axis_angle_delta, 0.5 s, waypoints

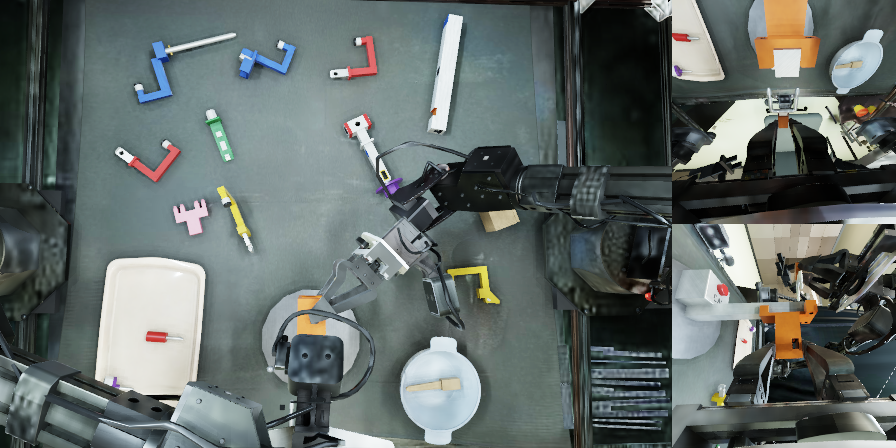R -73 -7 177, -71 71 0, 0 0 100, 36. L -223 6 214, -24 2 -97, -4 -100 -1, 16. Camera -3 -2 699, 7 -5 -100, 0 -100 5

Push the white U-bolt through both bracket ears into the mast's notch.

right position: -1.2 -0.2 0.1; rotation: 0.16 -0.04 0.99 1.3; gripper: 0.0
left position: 0.3 -0.1 0.1; rotation: 0.49 -0.70 0.52 0.8; gripper: 0.0
